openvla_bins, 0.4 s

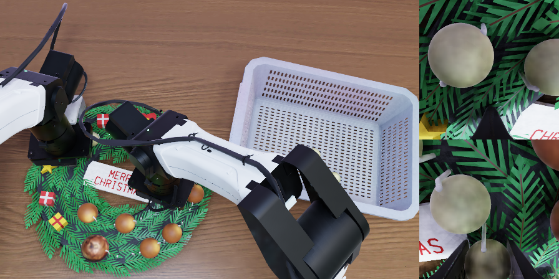R -87 104 822, -10 42 90, 92 38 -8, 27. L -255 40 835, -1 44 90, 100 -5 3, 0. Camera 833, 11 -40 -91

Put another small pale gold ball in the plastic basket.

165 91 72 138 121 111 63 128 128 128 128 128 128 0
